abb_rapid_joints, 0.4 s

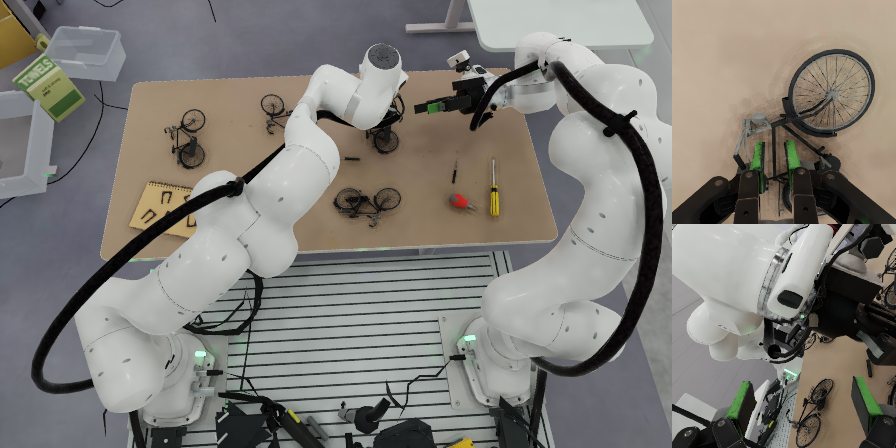R joints -22 33 13 -104 69 78 -85, 556 -246 165, -21 98 1, 63 15 -76, 81. L joints -63 60 38 -56 -27 119 -33, 623 -133 30, 24 -1 -97, -2 -100 1, 16. Camera -143 4 1028, 41 -2 -91, -5 -100 0
T_ROB_R: MoveAbsJ [-22.0,32.9,13.1,-104.0,69.1,78.5,-85.2], vmax, fine, tool0;
T_ROB_R: g_MoveTo 81.2;
T_ROB_L: MoveAbsJ [-62.9,60.3,38.5,-56.4,-27.0,119.1,-32.6], vmax, fine, tool0;
T_ROB_L: g_MoveTo 16.4;

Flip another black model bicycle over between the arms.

T_ROB_L: MoveAbsJ [-63.0,60.1,38.5,-56.6,-26.7,119.0,-32.6], vmax, fine, tool0;
T_ROB_L: g_MoveTo 15.9;
